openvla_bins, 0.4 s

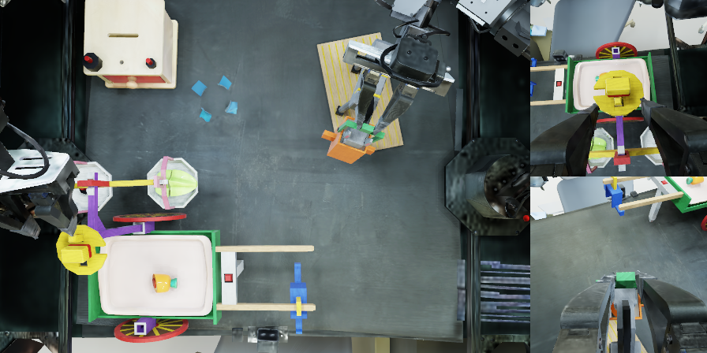R 159 -79 605, -28 83 48, -94 -34 3, 17. L -267 65 492, 13 74 66, -99 4 15, 41. Camera 852, -1 -3 -100

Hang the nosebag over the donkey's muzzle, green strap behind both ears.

129 126 138 127 127 129 13 128 128 128 128 128 128 173
